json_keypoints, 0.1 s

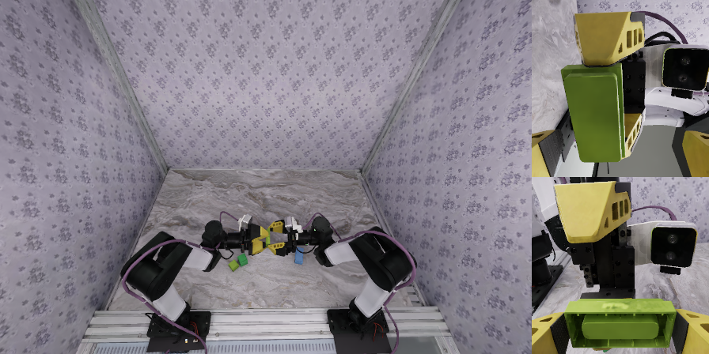R 240 -3 160, 2 100 -2, 100 -2 -5, 63. L 224 14 171, 1 -100 0, 1 0 100, 79. Camera -119 37 875, 68 -3 -73, -2 -100 3
{"right": {"points": [237.2, -122.8, 163.1, 198.1, -2.0, 162.0, 280.9, -3.7, 158.1]}, "left": {"points": [222.3, 133.7, 171.0, 224.3, 13.8, 220.9, 223.3, 13.6, 121.6]}}

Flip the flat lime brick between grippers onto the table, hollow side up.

{"right": {"points": [232.8, -132.9, 169.1, 192.7, -14.3, 164.1, 264.7, -11.9, 162.3]}, "left": {"points": [224.7, 147.6, 168.5, 227.7, 25.4, 212.6, 224.8, 30.1, 112.9]}}
